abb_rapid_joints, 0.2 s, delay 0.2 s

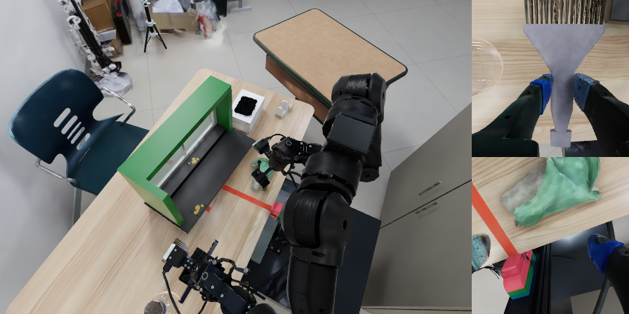R joints -26 -6 -19 116 -15 -37 -82, 137 -85 88, 15 -6 -99, -39 -92 -1, 90. L joints 33 -64 0 103 -65 7 30, 225 292 120, 50 -8 -86, -6 -100 6, 20. Camera 66 328 902, 22 -45 -87, -90 -44 0
T_ROB_R: MoveAbsJ [-26.5,-5.9,-18.8,116.1,-14.6,-37.2,-81.8], vmax, fine, tool0;
T_ROB_R: g_MoveTo 90.2;
T_ROB_L: MoveAbsJ [33.1,-64.4,0.1,103.4,-65.1,6.7,30.1], vmax, fine, tool0;
T_ROB_L: g_MoveTo 19.7;

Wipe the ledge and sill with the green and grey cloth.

T_ROB_R: MoveAbsJ [-26.1,-6.6,-17.1,109.1,-9.6,-38.0,-73.4], vmax, fine, tool0;
T_ROB_R: g_MoveTo 90.7;
T_ROB_L: g_MoveTo 4.8;
